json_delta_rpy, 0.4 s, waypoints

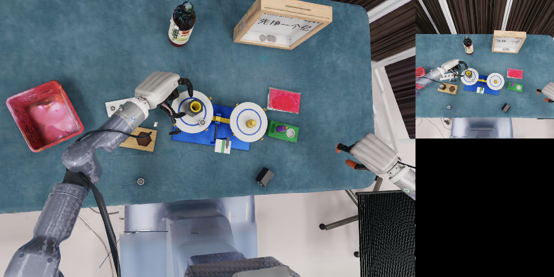R 325 -375 152, -18 19 -97, 72 69 0, 35, tips -14 95 125, -27 130 139, -29 76 89, -43 78 74, -58 79 61. L 478 110 152, -35 -83 -44, 92 -39 0, 47, tips 7 89 127, 26 129 145, 23 80 76, 40 82 68, 57 81 60. Camera 350 246 894, 5 -25 -97, -3 -97 25

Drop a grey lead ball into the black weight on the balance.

{"right": {"position": {"x": 0.1, "y": 0.1, "z": 0.1}, "grip": 0.38, "thumb": {"thumb_x": 0.1, "thumb_y": 0.3, "thumb_z": -0.4}, "index": {"index_x": 0.0, "index_y": -0.7, "index_z": -0.1}}, "left": {"position": {"x": 12.7, "y": 46.8, "z": -40.0}, "rotation": {"roll": 14.9, "pitch": -5.4, "yaw": 2.7}, "grip": 0.34, "thumb": {"thumb_x": -0.9, "thumb_y": 2.8, "thumb_z": -3.1}, "index": {"index_x": 0.0, "index_y": -4.3, "index_z": -0.8}}}
